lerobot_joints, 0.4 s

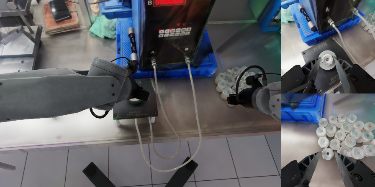R joints 4 -4 -22 -110 107 39 -25, 437 -361 52, 49 3 -87, 7 -100 0, 38. L joints 158 54 -154 -113 -143 26 47, 440 12 129, 44 -23 -87, -46 -89 1, 36. Camera 102 7 715, 49 -3 -87, -5 -100 0
{"right_j1.pos": 3.9, "right_j2.pos": -4.1, "right_j3.pos": -22.1, "right_j4.pos": -109.5, "right_j5.pos": 107.1, "right_j6.pos": 39.2, "right_j7.pos": -25.3, "right_grip.pos": 47, "left_j1.pos": 158.5, "left_j2.pos": 54.0, "left_j3.pos": -153.8, "left_j4.pos": -113.4, "left_j5.pos": -143.4, "left_j6.pos": 25.8, "left_j7.pos": 47.0, "left_grip.pos": 44}

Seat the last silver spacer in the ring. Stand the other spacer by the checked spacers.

{"right_j1.pos": 3.7, "right_j2.pos": -4.4, "right_j3.pos": -22.3, "right_j4.pos": -109.2, "right_j5.pos": 107.3, "right_j6.pos": 39.3, "right_j7.pos": -25.3, "right_grip.pos": 15, "left_j1.pos": 156.7, "left_j2.pos": 55.1, "left_j3.pos": -151.7, "left_j4.pos": -113.2, "left_j5.pos": -144.2, "left_j6.pos": 24.9, "left_j7.pos": 45.7, "left_grip.pos": 14}
